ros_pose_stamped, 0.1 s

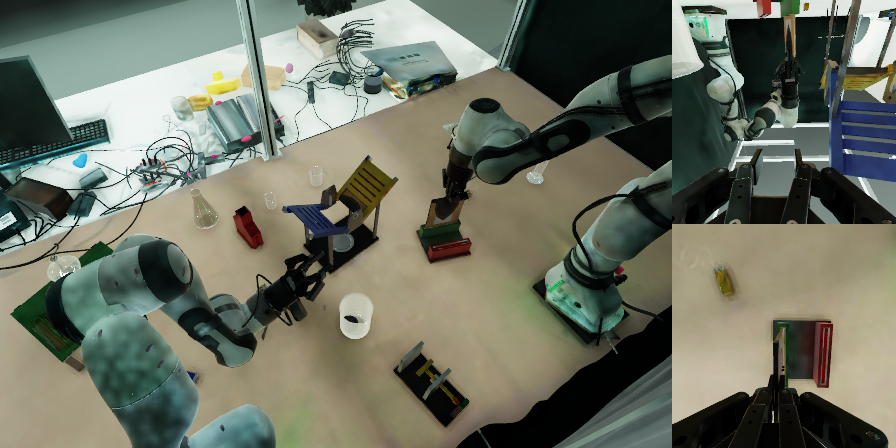R 366 -324 168, 0 2 -100, -97 26 0, 5. L 337 125 215, 2 -91 42, 100 2 0, 40. Camera -189 381 1154, 52 -29 -80, -49 -87 0
right_pose: {position: {x: 0.3664, y: -0.3239, z: 0.1682}, orientation: {x: -0.607, y: 0.794, z: 0.005, w: 0.007}}
right_gripper: {position: 0.0055}
left_pose: {position: {x: 0.3370, y: 0.1245, z: 0.2155}, orientation: {x: 0.377, y: 0.386, z: -0.588, w: 0.602}}
left_gripper: {position: 0.0405}

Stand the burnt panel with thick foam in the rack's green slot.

right_pose: {position: {x: 0.3674, y: -0.3249, z: 0.1677}, orientation: {x: -0.604, y: 0.797, z: -0.003, w: 0.003}}
right_gripper: {position: 0.0000}
left_pose: {position: {x: 0.3369, y: 0.1245, z: 0.2156}, orientation: {x: 0.377, y: 0.386, z: -0.588, w: 0.602}}
left_gripper: {position: 0.0401}
